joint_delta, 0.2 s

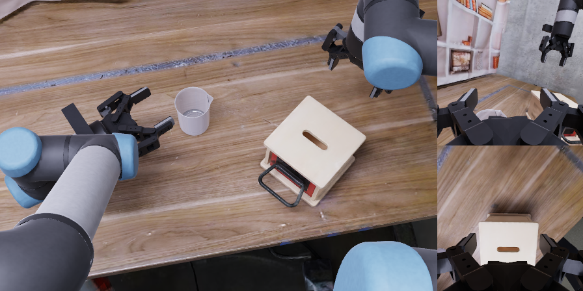R joints -198 -88 104 -106 -90 34, 512 -280 238, 0 0 -100, -79 -61 0, 85. L joints -189 -69 115 -51 -213 164, 548 84 193, 40 -92 5, -90 -38 20, 85. Camera 14 71 1117, 42 -8 -90, -19 -98 0

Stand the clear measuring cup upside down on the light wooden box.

L467548537475399598501
